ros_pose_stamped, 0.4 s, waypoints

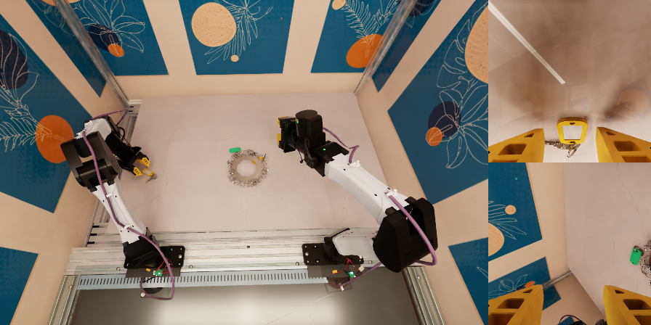R 380 -137 223, 79 35 -50, -53 -2 -85, 40. L 343 416 17, -21 -37 -90, 88 -48 -1, 32. Camera -114 -10 849, 50 0 -87, -2 -100 -1
right_pose: {position: {x: 0.3800, y: -0.1365, z: 0.2227}, orientation: {x: -0.675, y: 0.543, z: -0.228, w: 0.444}}
right_gripper: {position: 0.0398}
left_pose: {position: {x: 0.3432, y: 0.4158, z: 0.0175}, orientation: {x: 0.837, y: 0.500, z: -0.191, w: 0.109}}
left_gripper: {position: 0.0316}

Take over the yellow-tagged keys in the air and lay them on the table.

right_gripper: {position: 0.0400}
left_pose: {position: {x: 0.3434, y: 0.4150, z: 0.0360}, orientation: {x: 0.838, y: 0.502, z: -0.186, w: 0.109}}
left_gripper: {position: 0.0310}
